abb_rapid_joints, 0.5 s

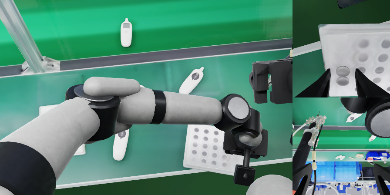R joints 47 76 108 -142 21 -68 -91, 278 -245 362, 56 2 -83, -2 100 0, 89. L joints -48 -19 -95 -70 -45 -13 -71, 243 -243 44, 4 0 -100, 27 96 1, 36. Camera 11 20 860, 45 -4 -89, -10 -100 0
T_ROB_R: MoveAbsJ [46.8,76.5,108.4,-141.8,21.0,-68.3,-90.7], vmax, fine, tool0;
T_ROB_R: g_MoveTo 89.3;
T_ROB_L: MoveAbsJ [-47.5,-19.3,-94.9,-70.2,-45.0,-12.8,-71.1], vmax, fine, tool0;
T_ROB_L: g_MoveTo 35.9;

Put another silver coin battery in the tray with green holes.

T_ROB_L: MoveAbsJ [-47.5,-19.3,-95.2,-70.3,-45.2,-12.7,-70.7], vmax, fine, tool0;
T_ROB_L: g_MoveTo 15.8;
